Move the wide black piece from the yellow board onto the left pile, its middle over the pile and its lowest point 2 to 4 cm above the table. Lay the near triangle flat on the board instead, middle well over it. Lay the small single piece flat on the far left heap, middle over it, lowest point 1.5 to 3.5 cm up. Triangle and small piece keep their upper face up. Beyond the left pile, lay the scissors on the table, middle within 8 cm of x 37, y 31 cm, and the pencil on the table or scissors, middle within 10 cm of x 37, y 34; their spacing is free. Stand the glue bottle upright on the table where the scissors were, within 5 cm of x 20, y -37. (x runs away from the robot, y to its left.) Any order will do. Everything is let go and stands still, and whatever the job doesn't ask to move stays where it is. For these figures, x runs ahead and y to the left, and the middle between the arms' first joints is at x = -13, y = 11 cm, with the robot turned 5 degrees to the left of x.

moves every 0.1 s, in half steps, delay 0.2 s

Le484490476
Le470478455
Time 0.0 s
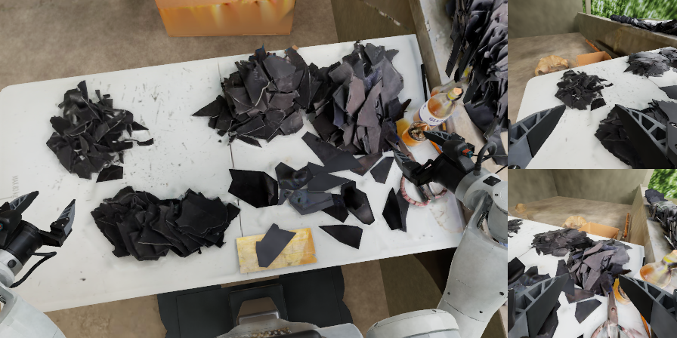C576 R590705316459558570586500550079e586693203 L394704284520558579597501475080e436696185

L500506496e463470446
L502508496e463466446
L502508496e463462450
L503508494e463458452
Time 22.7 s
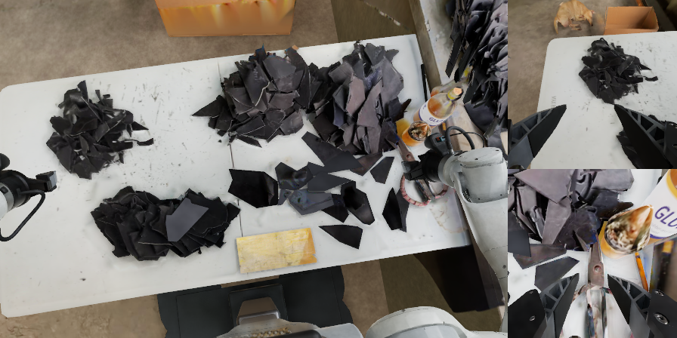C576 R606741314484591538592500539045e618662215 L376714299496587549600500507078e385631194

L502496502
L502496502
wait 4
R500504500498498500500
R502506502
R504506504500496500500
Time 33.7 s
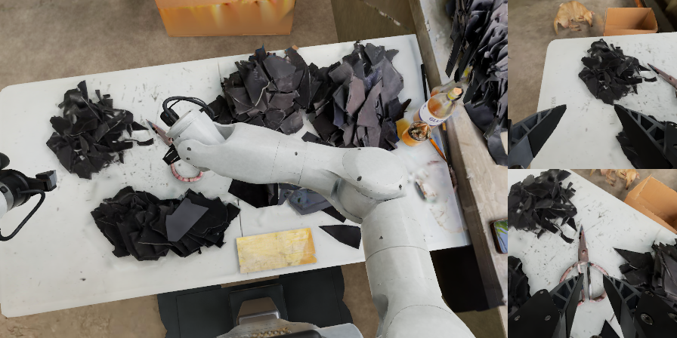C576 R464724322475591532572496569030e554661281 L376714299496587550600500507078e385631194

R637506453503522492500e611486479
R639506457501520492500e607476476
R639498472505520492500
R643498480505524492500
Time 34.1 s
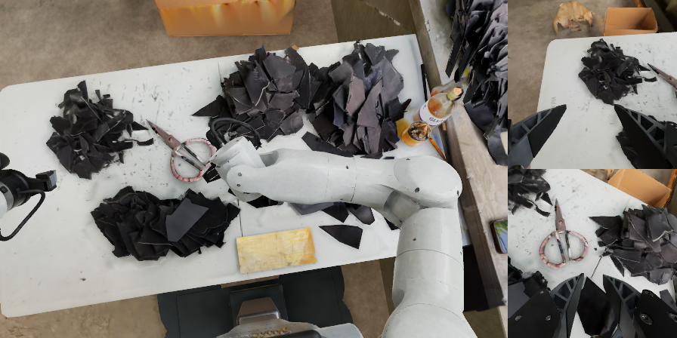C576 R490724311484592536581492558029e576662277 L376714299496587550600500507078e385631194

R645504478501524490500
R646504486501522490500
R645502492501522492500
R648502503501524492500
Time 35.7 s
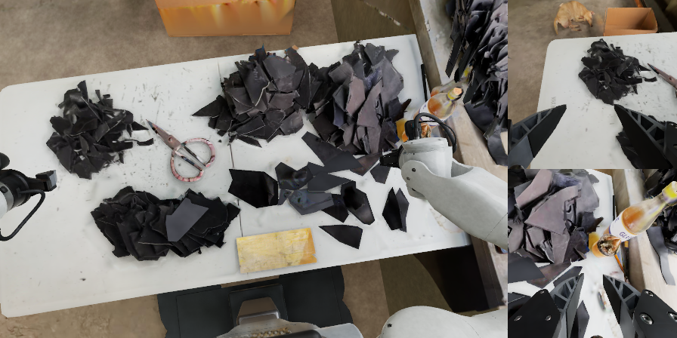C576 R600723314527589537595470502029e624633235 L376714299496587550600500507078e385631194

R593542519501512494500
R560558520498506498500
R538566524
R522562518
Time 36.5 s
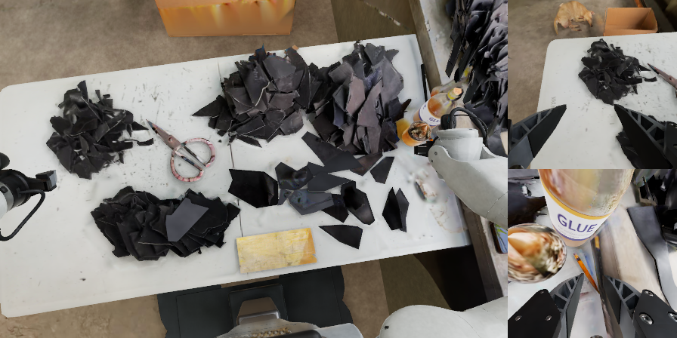C576 R627739324534587535594466493029e622639240 L376714299496587550600500507078e385631194

R502514484
hold
hold
hold
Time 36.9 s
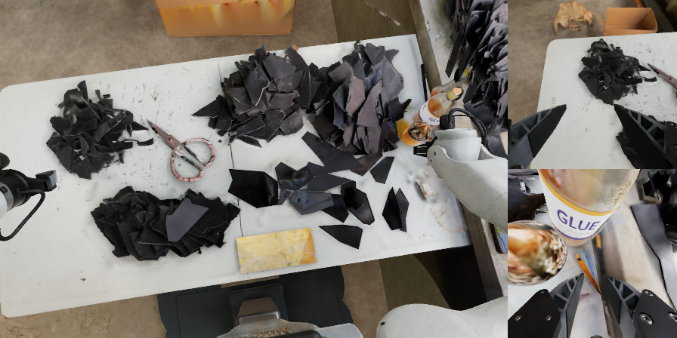C576 R627741323534588534594466493029e621641240 L376714299496587550600500507078e385631194

R500504500
R500508502500496500500
R500510504
R500508502
R498508500
R500508500
R500508498
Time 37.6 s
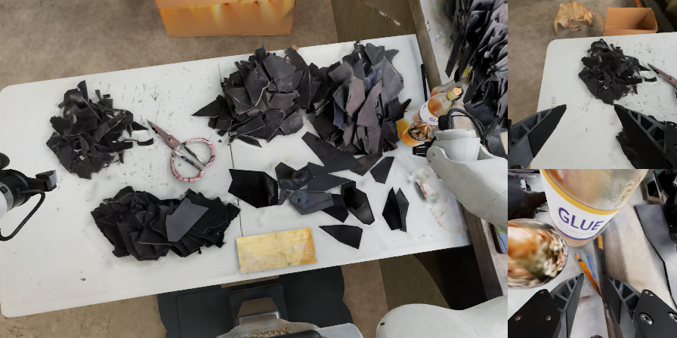C576 R627742324534588534594466495029e621641240 L376714299496587550600500507078e385631194

R500506500
R500508500
R500508500
R498508498
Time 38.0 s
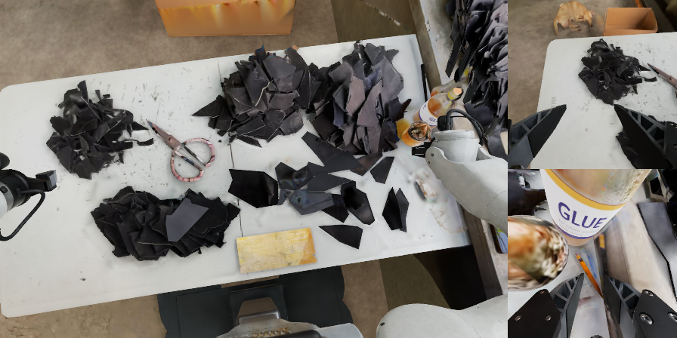C576 R627743324534588534594466495029e621642240 L376714299496587550600500507078e385631194

R498506498
R500506500
R500506500
R500508500
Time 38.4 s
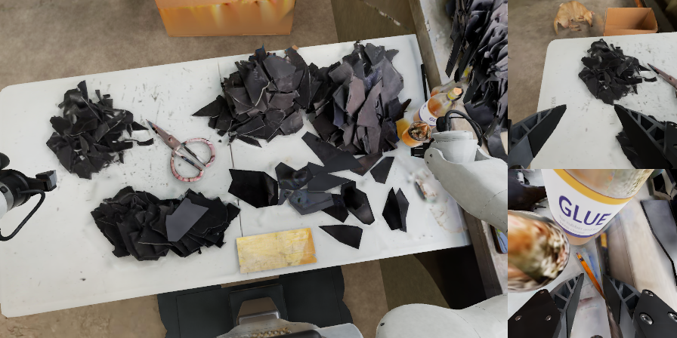C576 R627745324534588534594466495029e621643241 L376714299496587550600500507078e385631194

R500508500
R500500500
R500500500
hold
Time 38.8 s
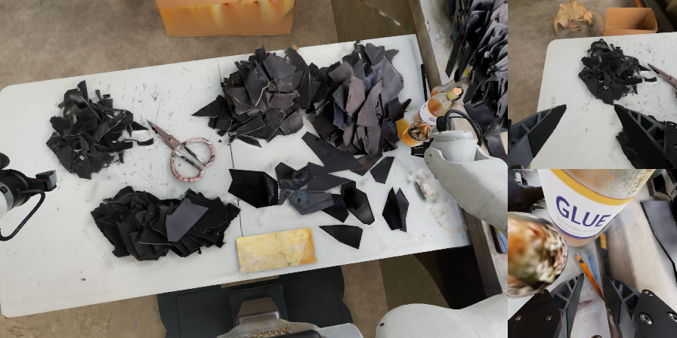C576 R627745324534587535594466494029e621643241 L376714299496587550600500507078e385631194

hold
R506500501502498504494
R514500501501496510494
R510504497499496514488
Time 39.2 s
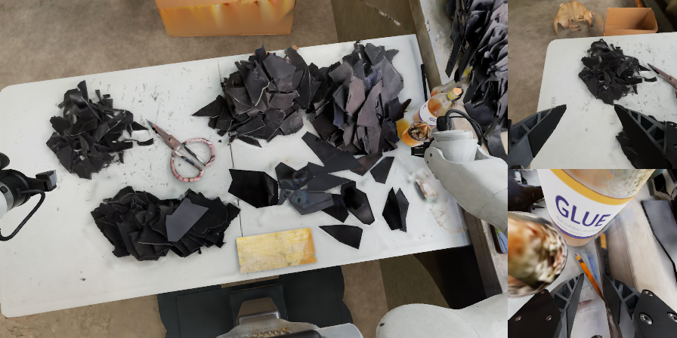C576 R627745324533588535594467495027e621643241 L376714299496587550600500507078e385631194

R502508496498496516488
R490506497498492520491
R488504495496492524500
R487504493496492524500
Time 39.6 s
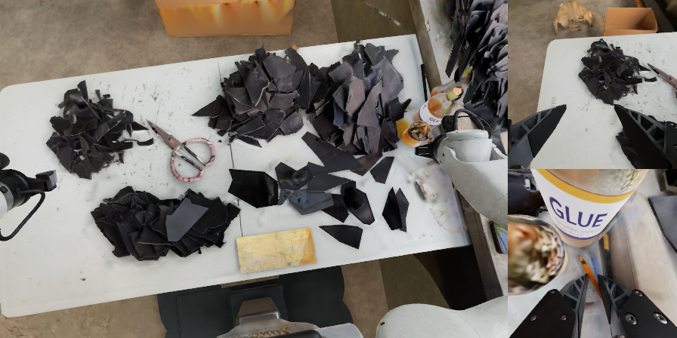C576 R626746325523591536597476498014e621641240 L376714299496587550600500507078e385631194

R484504494498492524500
R492504495499496512495
R502502496500500502495
R502502496500500500494
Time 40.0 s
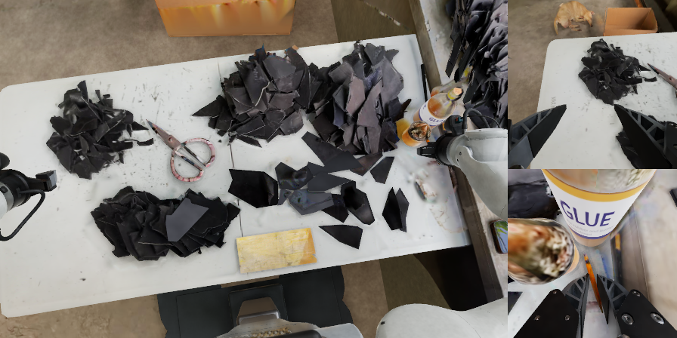C576 R623746324503594535600495505010e622640239 L376714299496587550600500507078e385631194

R502502496498500500495
R502502496498500500495
R501494494500500500504
R501486494
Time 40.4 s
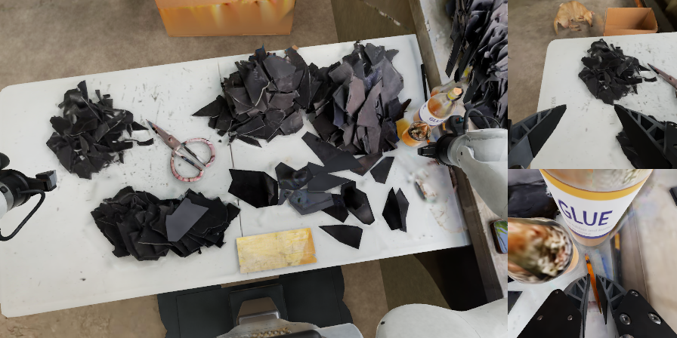C576 R623746324502594535600496505008e622640239 L376714299496587550600500507078e385631194

R503472490
R503458486
R503446486
R506442484
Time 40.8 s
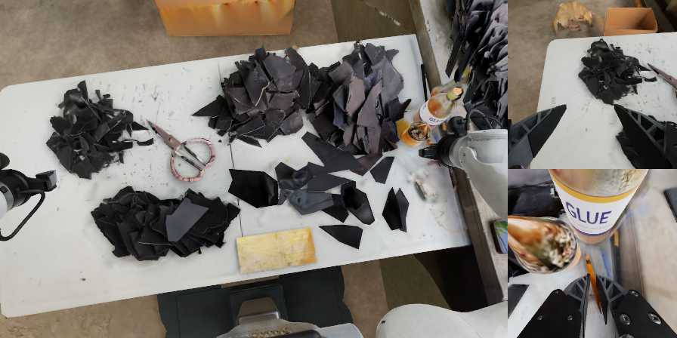C576 R622743322502594534600496506008e623637237 L376714299496587550600500507078e385631194

R507462491
R506484499
R502496500
hold
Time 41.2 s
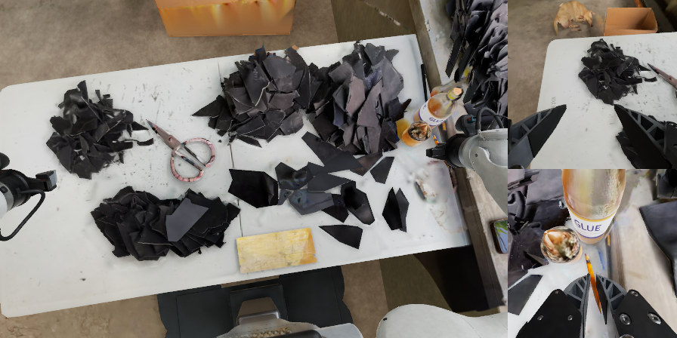C576 R623735320502594535600496506008e624632232 L376714299496587550600500507078e385631194

hold
R493478491
R484456482
R444448478502496500500
R408452475502492500500
R376472478502490502500
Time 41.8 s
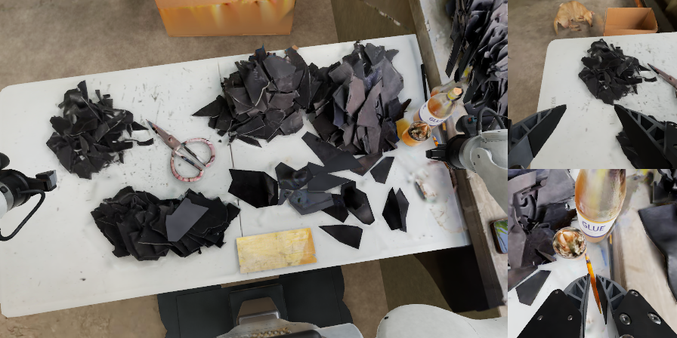C576 R619730317502594534600496506008e625629230 L376714299496587550600500507078e385631194

R369486483504490500500
R355496484504488502500
R351498485504488504500
R349500485504488504500
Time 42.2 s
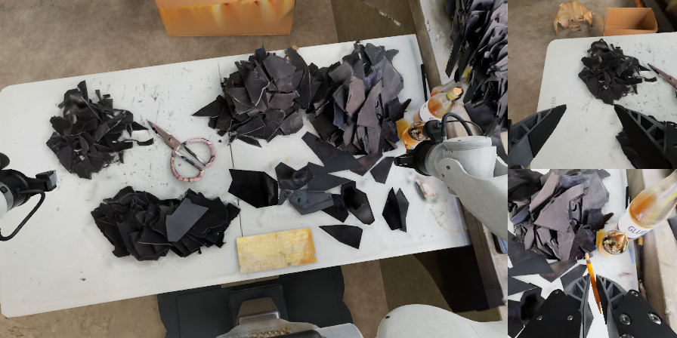C576 R595725313501593536599495511008e625628229 L376714299496587550600500507078e385631194

R349500485504486504500
R345500485501486506500
R345500485501488506500
R343498487503486506500e452606562
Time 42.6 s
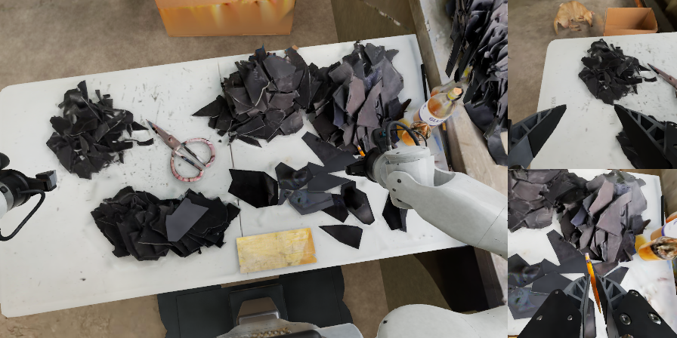C576 R567725310498593538598495518008e622637238 L376714299496587550600500507078e385631194

R341498484503486506500e436614558
R339518466497488508500
R336510474497486508500
R340498490501488506500
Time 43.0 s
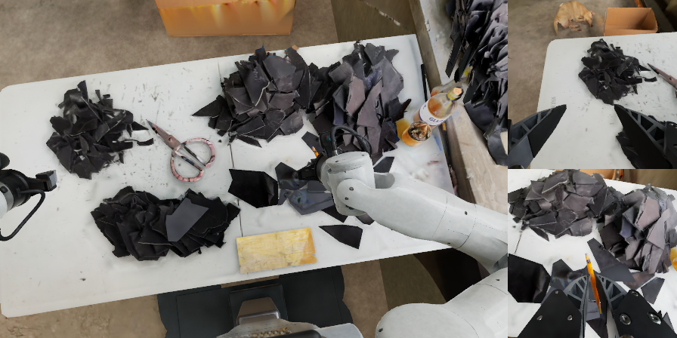C576 R539724308494591540597495524008e612655250 L376714299496587550600500507078e385631194

R340496496503488506500
R339494500503486506500
R341494502501488506500
R343494507501488506500e372510556
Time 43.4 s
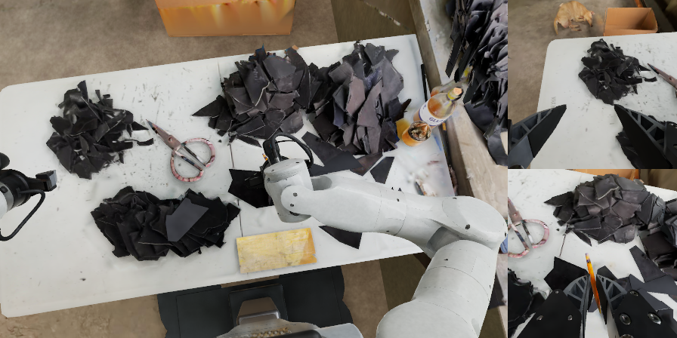C576 R510726306490591540595497532008e591670263 L376714299496587550600500507078e385631194

R342492509503488506500e372494552
R348488517506490505500
R348488515504488504500
R348492511502488504500
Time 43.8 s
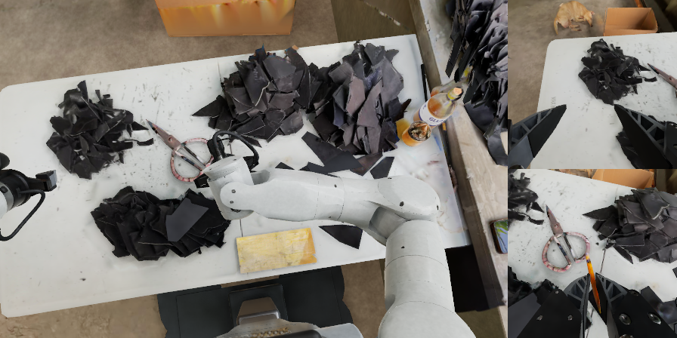C576 R480726308485590540592499538008e566673272 L376714299496587550600500507078e385631194

R348494511504490504500
R361510508504490502500
R373526506502490502500e383470482
R405550503502492502500
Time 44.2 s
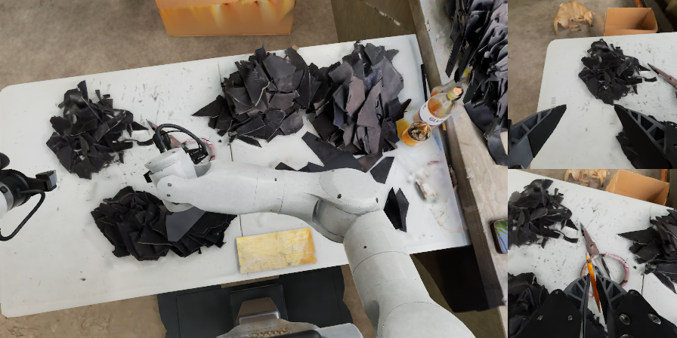C576 R451727312480589541590500544008e541671274 L376714299496587550600500507078e385631194

R434566501
R468566499
R487556493
R495536493
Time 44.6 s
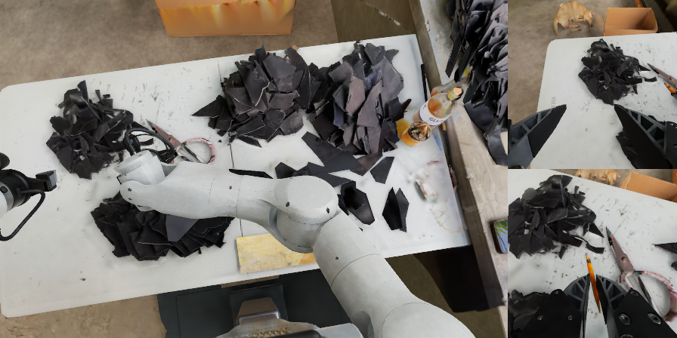C576 R435738314477588541587500548008e524668270 L376714299496587550600500507078e385631194

R500524496
R498510498500498500518
R500504498500500500518
R500500498500500500512
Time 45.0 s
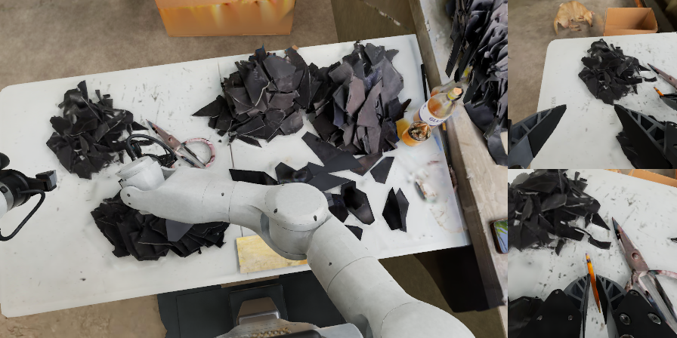C576 R434745313477588541587500549010e521669267 L376714299496587550600500507078e385631194

hold
hold
hold
hold
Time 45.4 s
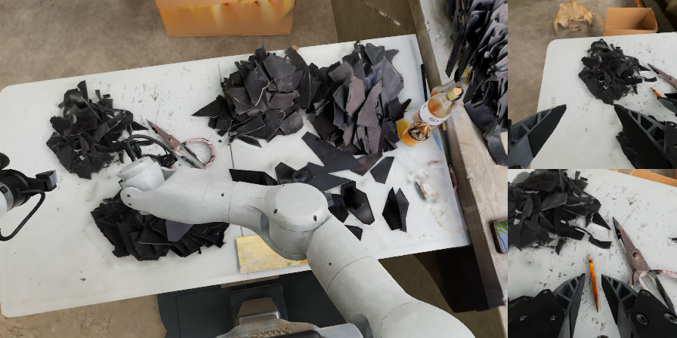C576 R433745313477588541587500549025e521669267 L376714299496587550600500507078e385631194

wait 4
R500478500
R500456500
R529436491498494500540
R564428482494488497540
R603452478492484495527
R623476474493482493508
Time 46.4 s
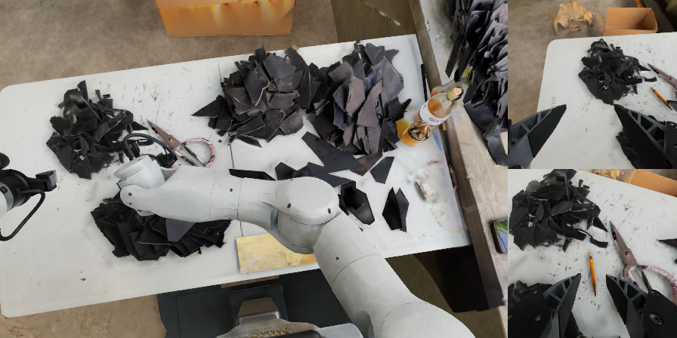C576 R437735309477590538585500552048e528669270 L376714299496587550600500507078e385631194

R636496467491480491500
R636504467489480491500
R638506467491482491500
R636504467491482489500
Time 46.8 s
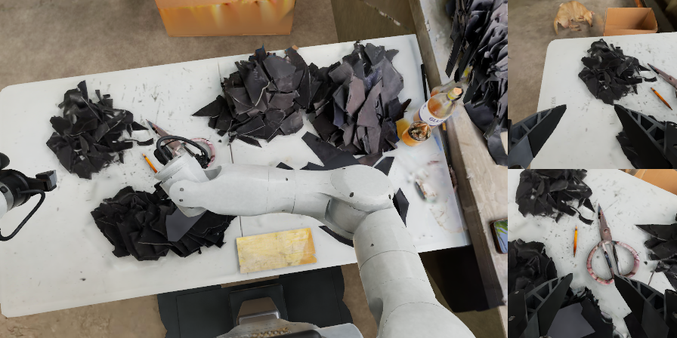C576 R460730301476593528576501565065e552670276 L376714299496587550600500507078e385631194

R636504463491482489500e621454498
R636502463493482489500e619442492
R639496472495482487500
R635498471493482487500
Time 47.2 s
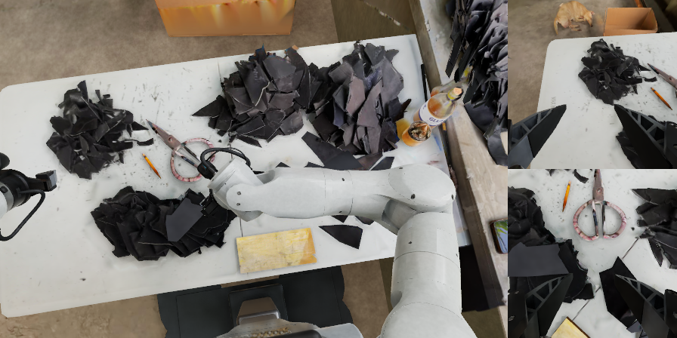C576 R486731291478596517565501576065e576665275 L376714299496587550600500507078e385631194

R636500465493482487500
R636500463493482487500e599422455
R637502459493482487500e588390464
R637490479499482488500
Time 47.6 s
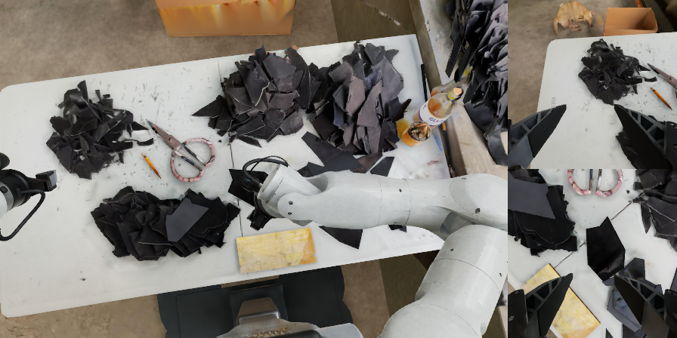C576 R509730285483598510554500584065e595658269 L376714299496587550600500507078e385631194

R630484485501484488500
R628486482501484488500
R618492487503484490500
R609498493505486490500
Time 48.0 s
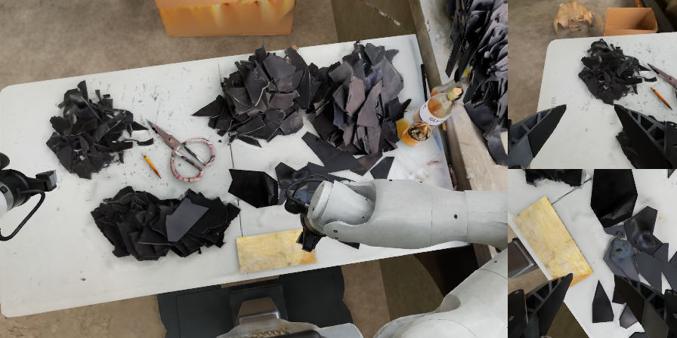C576 R536733272491600500540503592065e611637260 L376714299496587550600500507078e385631194

R583522496505490492500
R560542502504492496500
R536552498
R514548499
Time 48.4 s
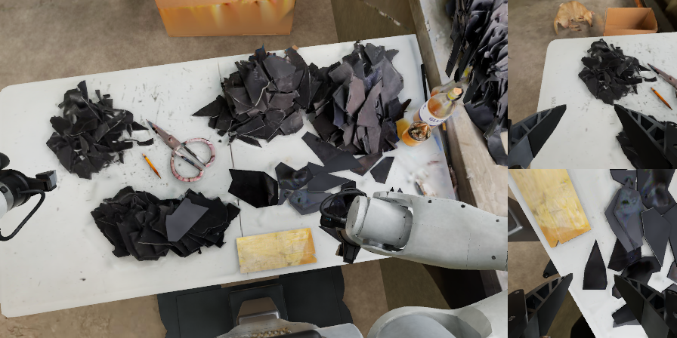C576 R560737267499600500526501596065e620628246 L376714299496587550600500507078e385631194

R504528496
R503512492e490494521
Re493492513
R501498506
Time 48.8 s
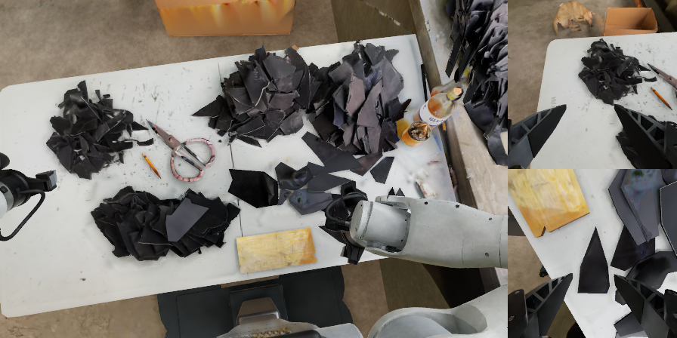C576 R563744266500600500526500597065e619629248 L376714299496587550600500507078e385631194

R502498504
hold
hold
hold
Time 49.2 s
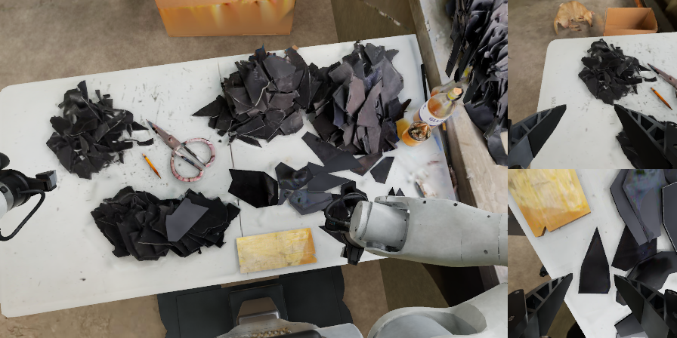C576 R563744266500600499526501597065e618628250 L376714299496587550600500507078e385631194

R502502504
R501506506500502500500
R501506506
R502506502e488488521
R500504500e486486523
R501502508
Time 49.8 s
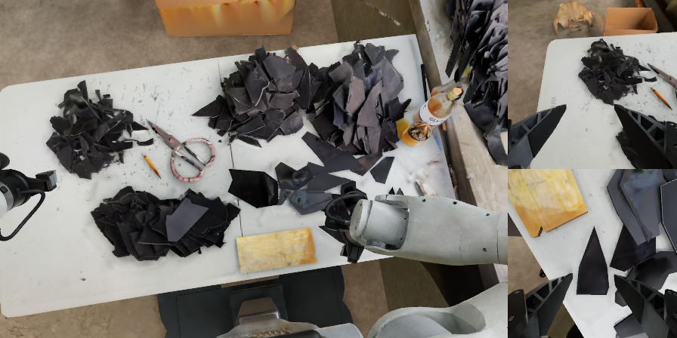C576 R563745266500600499527501596065e618628250 L376714299496587550600500507078e385631194

R499504508
R502506502
R500506500e486488521
R500506500e484486525
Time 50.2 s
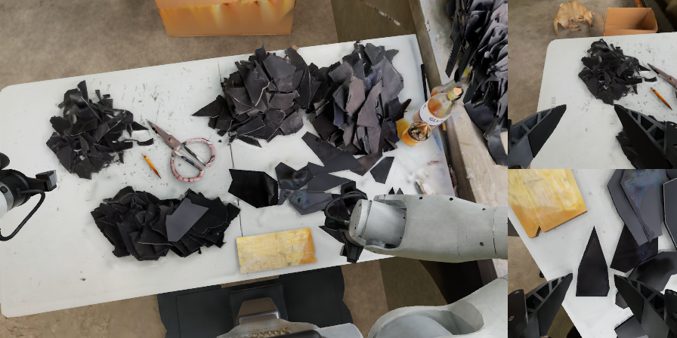C576 R563746267500600499527501596065e616626254 L376714299496587550600500507078e385631194

R501502506
R501504506
R502506502
R500500500
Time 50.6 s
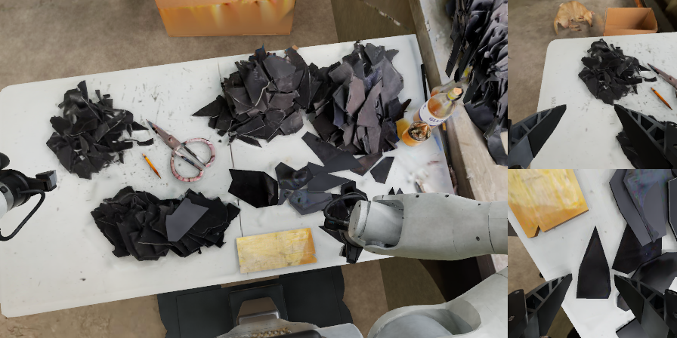C576 R563747267500600499527501596065e614625256 L376714299496587550600500507078e385631194

hold
R500498500
hold
R500500500
R500502500
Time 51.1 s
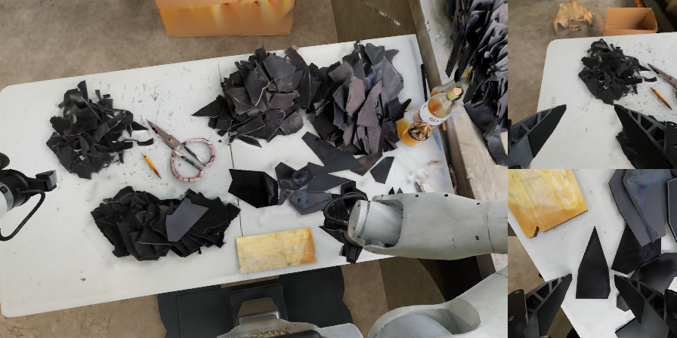C576 R563747267500600499526501596065e614624257 L376714299496587550600500507078e385631194

R500502500500500500494
R500502500500500500494
R502502500500500500488
R502502500500500500488
R500500500500500500488e495494508
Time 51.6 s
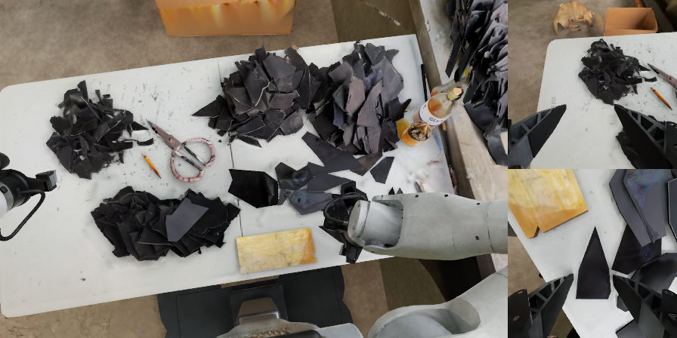C576 R563747267500600500526500596059e614624257 L376714299496587550600500507078e385631194

R500500498500500500488e493494507
R502500498500500500488
R502502500498500500494
R500502500498500500494
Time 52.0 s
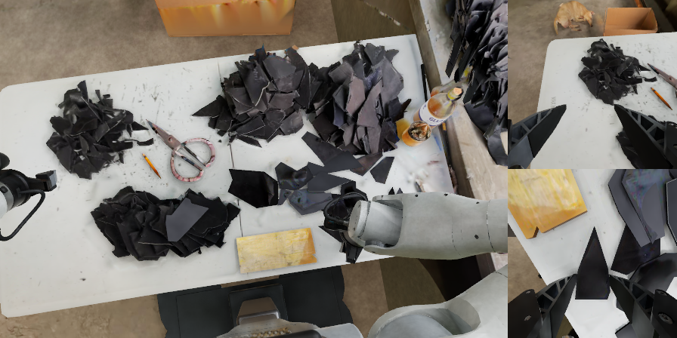C576 R563747267500600500527500596050e613624257 L376714299496587550600500507078e385631194

R500494500500500500494
R502488500500500500504
R500472502
R497460506
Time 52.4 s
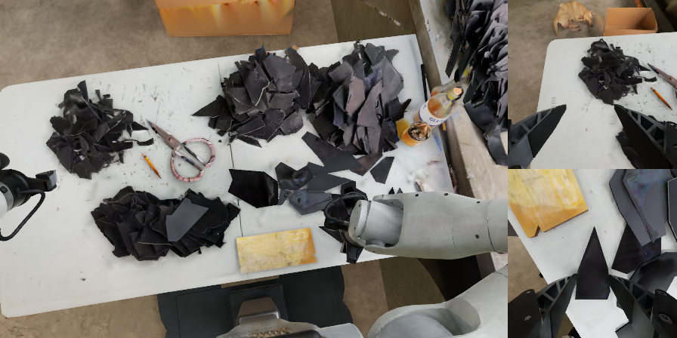C576 R563746267500600499527501596050e613623257 L376714299496587550600500507078e385631194

R495454510e503464486
R497454512e497456492
R498468516
R496486516
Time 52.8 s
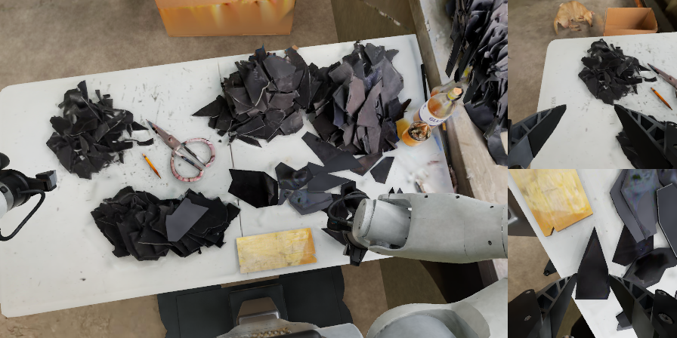C576 R563739265500600497527503596050e615619253 L376714299496587550600500507078e385631194

R500498504
hold
hold
hold
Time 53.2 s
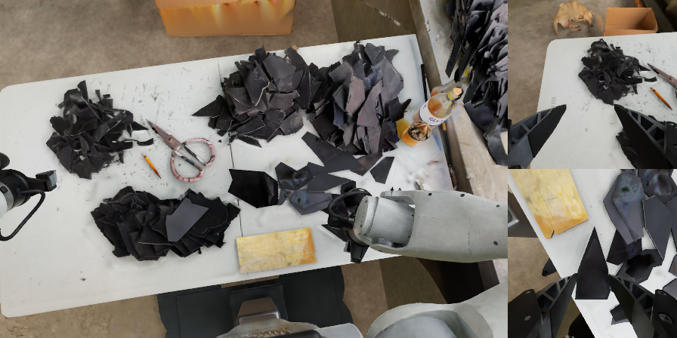C576 R563737267499600499527501596050e614616253 L376714299496587550600500507078e385631194

R476500496500496498500
R453500489500492498500
R421504468498488500500
R400506458496484500500e415522604
R385512446492480499500e384526617
R380512454496478498500
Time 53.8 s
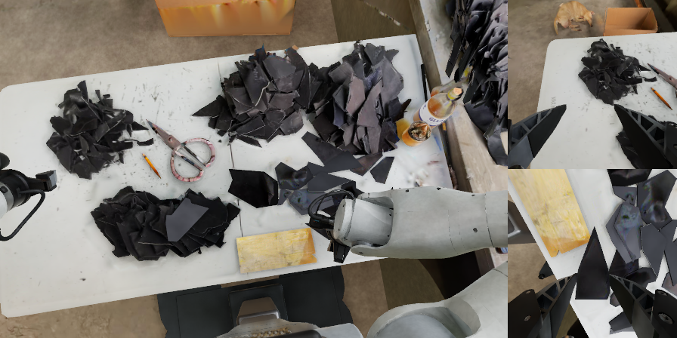C576 R550735267499600502523498597050e608620262 L376714299496587550600500507078e385631194

R390520457496480498500
R401526460496480498500
R438534474498486500500
R470540483498492500500e436520522
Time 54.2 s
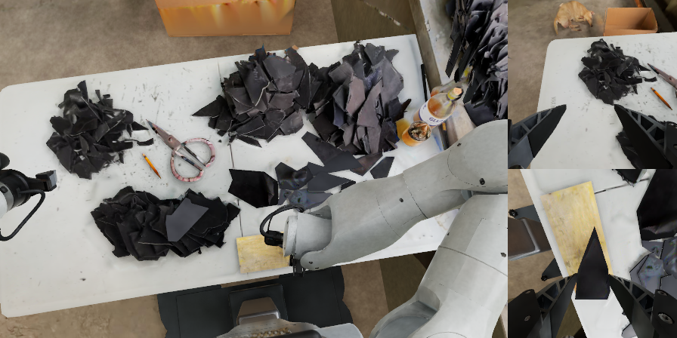C576 R527738260500600501512499599050e586626281 L376714299496587550600500507078e385631194

R493532491e456504514
R496518498
R498508502502500500518
R500504500500500500518
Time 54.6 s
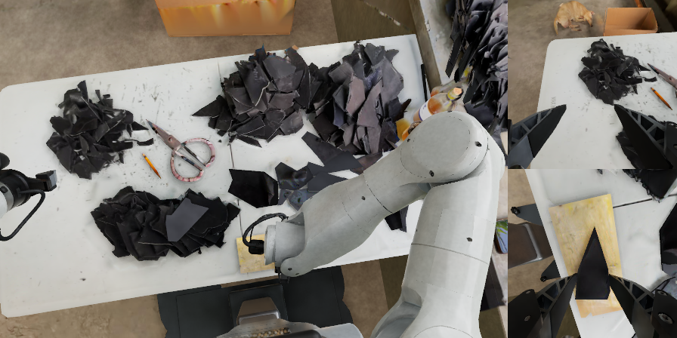C576 R521744257501600500507500600050e573630286 L376714299496587550600500507078e385631194

R500500498500500500512
hold
hold
hold
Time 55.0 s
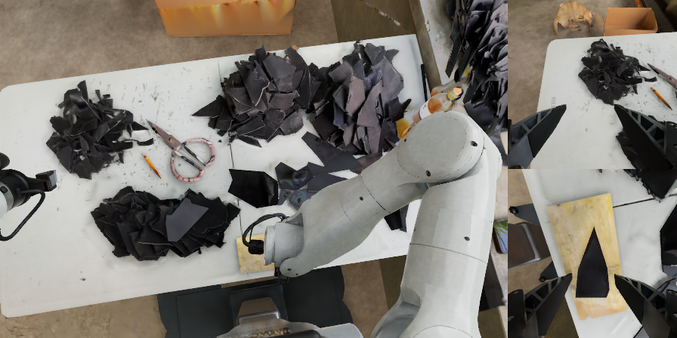C576 R521745257501600501507499600067e573630286 L376714299496587550600500507078e385631194

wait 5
R502478502
R502454504500502502500
R521438532503522510482
R545434555504540517482
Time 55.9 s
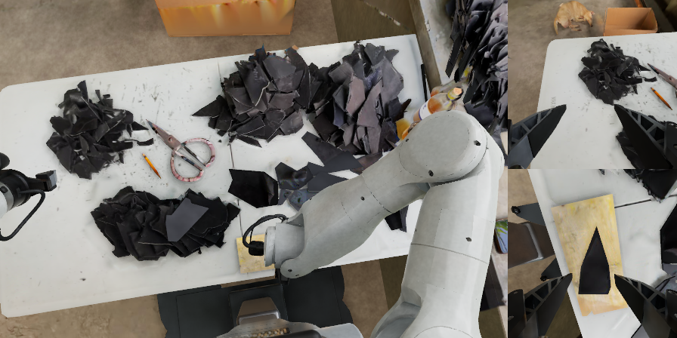C576 R521743256501600500507500600067e573630286 L376714299496587550600500507078e385631194

R559448574508552521490
R562464581512558525500
R567472579514560525500
R565472579514560523500
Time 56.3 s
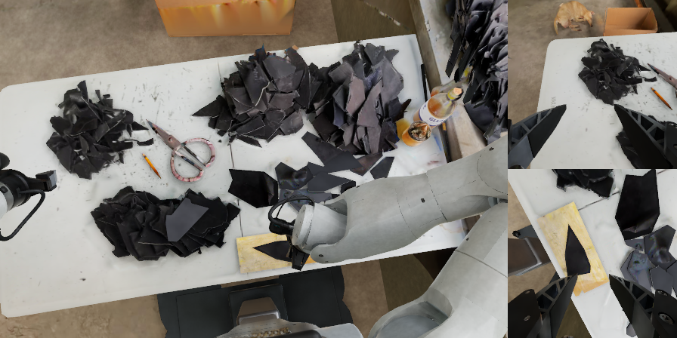C576 R530731266489599504533500594050e597621272 L376714299496587550600500507078e385631194

R565472579516560524500
R569472579520560522500
R575470578522558522500
R581470576526558523500
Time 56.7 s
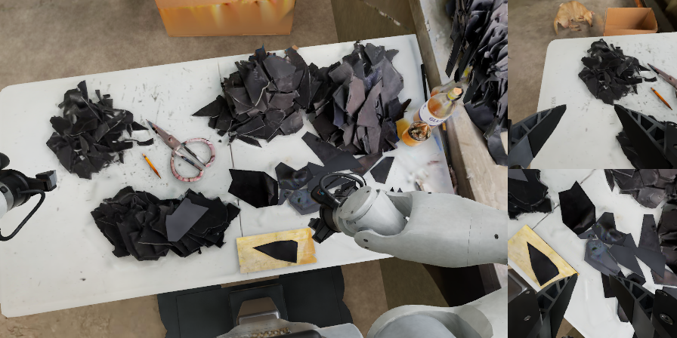C576 R544727281479596520567499574050e619627244 L376714299496587550600500507078e385631194

R593466573530558523500
R604468565530554521500e485536368
R617472552530548517500e479508387
R627478539531540511500
